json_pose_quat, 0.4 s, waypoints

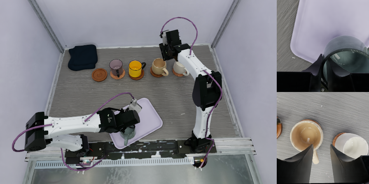R 515 -178 167, 70 12 -71, 28 -96 11, 32. L 118 86 107, 50 -20 -84, -65 -73 -21, 9. Camera -174 -5 954, 49 1 -87, -3 -100 -2
{"right": {"position": [0.515, -0.178, 0.167], "rotation": [0.005, -0.911, -0.150, -0.384], "gripper": 0.032}, "left": {"position": [0.118, 0.086, 0.107], "rotation": [0.002, -0.886, 0.369, -0.279], "gripper": 0.009}}

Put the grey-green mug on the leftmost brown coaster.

{"right": {"position": [0.418, -0.241, 0.194], "rotation": [-0.001, -0.942, -0.088, -0.325], "gripper": 0.060}, "left": {"position": [0.208, 0.137, 0.152], "rotation": [0.004, -0.896, 0.342, -0.282], "gripper": 0.000}}
